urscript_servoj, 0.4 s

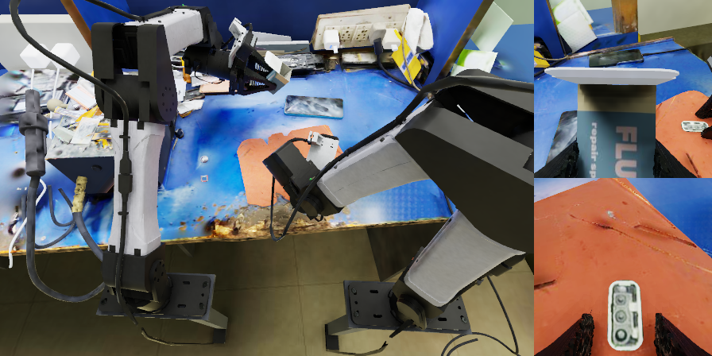R joints 48 98 32 6 44 52, 293 -84 16, 75 -21 -62, -27 -96 0, 40. L joints -5 141 121 -78 77 103, 442 26 153, -13 -97 -22, -98 15 -9, 37. Camera -75 1 562, 53 5 -85, 5 -100 -3
servoj([0.8400, 1.7147, 0.5547, 0.1058, 0.7656, 0.8990]) # right
rq_move(146) # right
servoj([-0.0938, 2.4612, 2.1107, -1.3555, 1.3470, 1.8025]) # left
rq_move(154) # left

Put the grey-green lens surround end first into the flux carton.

servoj([0.8273, 1.7156, 0.5558, 0.1050, 0.7313, 0.8732]) # right
rq_move(162) # left
